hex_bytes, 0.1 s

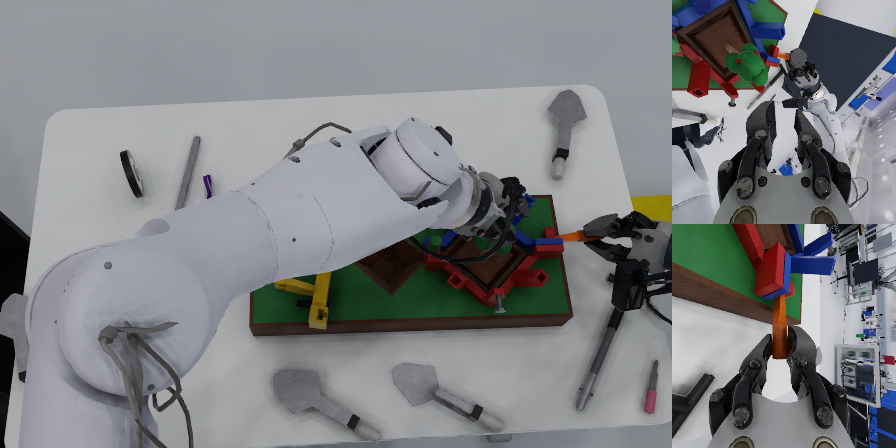R 389 944 388, -79 44 43, -7 -76 64, 17. L 224 775 342, 65 74 16, 63 -65 43, 23. Camera 1019, 0 92 39, 100 0 0

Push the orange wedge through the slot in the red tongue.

81680381D800800800FFF800800800800800800C89
